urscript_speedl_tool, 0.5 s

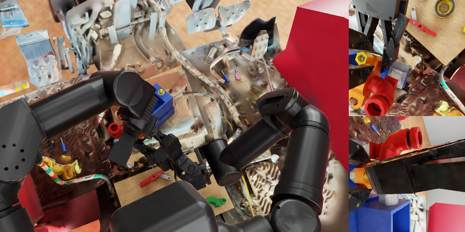R -112 1003 426, -68 31 67, 70 0 71, 38. L -98 942 405, -6 98 21, -90 -15 41, 25. Camera 1167, 0 90 44, 100 0 0

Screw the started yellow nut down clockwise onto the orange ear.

speedl(in_tool([0.002, 0.000, 0.000, 0.00, 0.00, 0.00]), a=5) # right
rq_move(255) # right
speedl(in_tool([-0.001, 0.000, 0.000, 0.01, 0.01, 0.63]), a=5) # left
rq_move(200) # left
